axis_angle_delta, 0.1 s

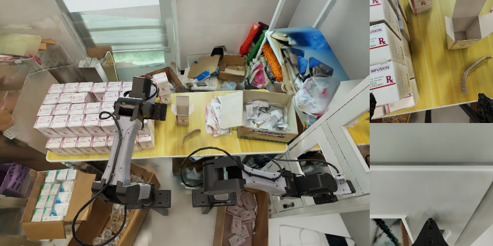R -12 -578 216, 2 -92 -39, -100 -2 -1, 0. L 307 103 300, 51 -9 -86, -17 -99 0, 90. Camera -135 -36 960, 50 1 -87, -2 -100 -2

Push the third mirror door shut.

right position: 0.2 -1.3 0.7; rotation: -0.98 -0.03 0.20 2.5
left position: 0.0 0.0 0.0; rotation: -0.38 0.81 -0.45 0.1; gripper: 9.0
